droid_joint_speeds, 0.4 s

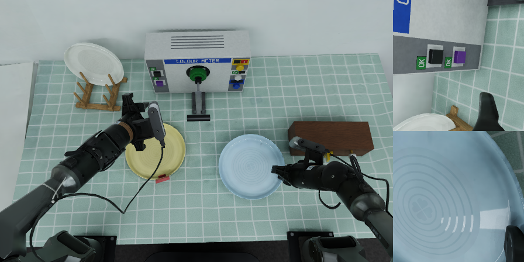R joints 3 68 -21 30 33 -10, 195 -228 66, 27 28 -92, -19 -92 -33, 2. L joints -29 78 -44 32 15 28, 339 141 172, 70 -24 -67, -71 -13 -69, 39. Camera 3 -5 858, 38 2 -92, 0 -100 -2

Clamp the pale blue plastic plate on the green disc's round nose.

[0.13, 0.00, -0.08, -0.15, -0.22, 0.01, 1.00, -0.38, -0.01, -0.26, -0.27, 0.56, 0.20, 0.60]
